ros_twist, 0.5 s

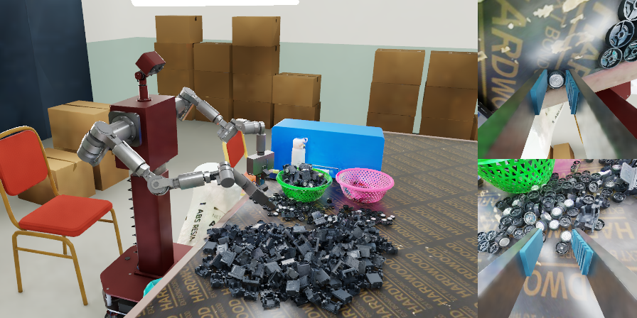R 595 -22 58, 46 55 -69, 70 -71 -10, 36. L 485 207 27, 0 0 -100, -44 -90 0, 23. Camera 1034 -1616 863, -32 88 -34, 94 34 0

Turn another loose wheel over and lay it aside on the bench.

right_twist: {linear: {x: 0.014, y: -0.007, z: -0.037}, angular: {x: -0.10, y: -0.09, z: 0.07}}
right_gripper: {position: 0.036}
left_twist: {linear: {x: 0.000, y: 0.003, z: -0.012}, angular: {x: 0.00, y: 0.01, z: 0.00}}
left_gripper: {position: 0.000}
